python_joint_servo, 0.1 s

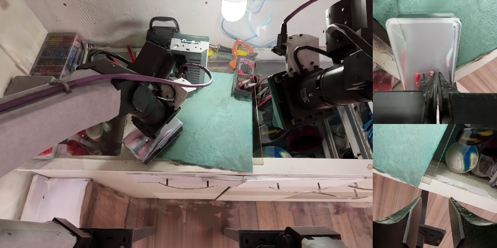R joints 1 73 66 -60 -7 -17, 259 -212 176, 39 14 -91, 33 -94 0, 40. L joints -29 94 62 -42 4 14, 270 77 69, 20 -20 -96, -69 -72 0, 0. Camera 59 -13 567, 43 2 -90, 1 -100 -2
right.servo_j([0.025, 1.279, 1.159, -1.047, -0.128, -0.289])
right.gripper.move(0.040)
left.servo_j([-0.501, 1.646, 1.077, -0.732, 0.075, 0.248])
left.gripper.move(0.000)

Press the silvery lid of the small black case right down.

left.servo_j([-0.509, 1.631, 1.056, -0.705, 0.081, 0.241])
